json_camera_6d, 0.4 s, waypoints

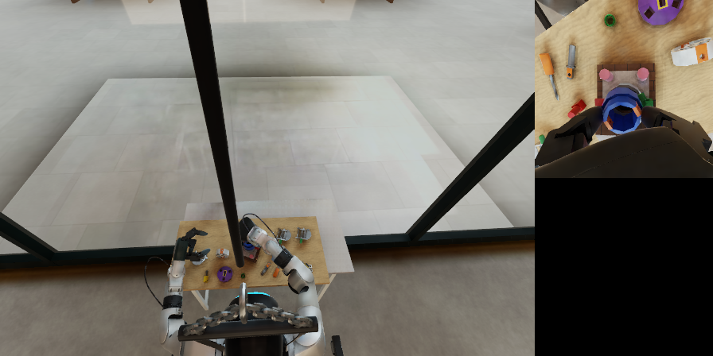R -78 252 955, 7 69 72, -91 -25 33, 41, tips -28 52 126, -28 102 124, -58 39 54. L -232 242 913, 92 -14 37, -17 -98 4, 49, tips 16 49 128, 16 103 126, 46 35 50. Camera 1056, 1 -66 -75
{"right": {"position": [-0.078, 0.252, 0.955], "rotation": [-0.406, 0.681, -0.609, -0.911, -0.251, 0.326], "gripper": 0.041, "thumb": [-0.028, 0.052, 0.126], "index": [-0.028, 0.102, 0.124], "middle": [-0.058, 0.039, 0.054]}, "left": {"position": [-0.232, 0.242, 0.913], "rotation": [-0.362, 0.101, 0.927, -0.168, -0.985, 0.042], "gripper": 0.049, "thumb": [0.016, 0.049, 0.128], "index": [0.016, 0.103, 0.126], "middle": [0.046, 0.035, 0.050]}}

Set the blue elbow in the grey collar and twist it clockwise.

{"right": {"position": [-0.077, 0.255, 0.959], "rotation": [-0.405, 0.675, -0.616, -0.912, -0.252, 0.324], "gripper": 0.000, "thumb": [-0.028, 0.052, 0.126], "index": [-0.029, 0.103, 0.124], "middle": [-0.058, 0.039, 0.053]}, "left": {"position": [-0.232, 0.242, 0.913], "rotation": [-0.361, 0.102, 0.927, -0.168, -0.985, 0.043], "gripper": 0.055, "thumb": [0.016, 0.050, 0.128], "index": [0.016, 0.103, 0.126], "middle": [0.046, 0.035, 0.050]}}
